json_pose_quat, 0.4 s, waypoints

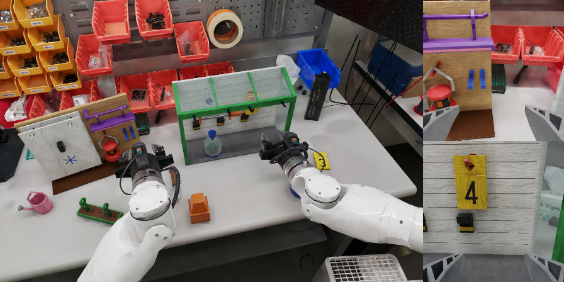R 630 -213 99, 97 17 -18, 17 -99 -1, 52. L 550 181 167, 92 21 -32, 22 -97 0, 56. Camera -8 10 774, 69 -3 -73, -8 -100 -3
{"right": {"position": [0.630, -0.213, 0.099], "rotation": [0.058, -0.766, -0.061, -0.637], "gripper": 0.052}, "left": {"position": [0.550, 0.181, 0.167], "rotation": [0.067, -0.807, -0.090, -0.580], "gripper": 0.056}}

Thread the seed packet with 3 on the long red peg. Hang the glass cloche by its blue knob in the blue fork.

{"right": {"position": [0.621, -0.240, 0.115], "rotation": [0.048, -0.814, -0.056, -0.577]}, "left": {"position": [0.565, 0.125, 0.150], "rotation": [0.069, -0.811, -0.094, -0.573]}}
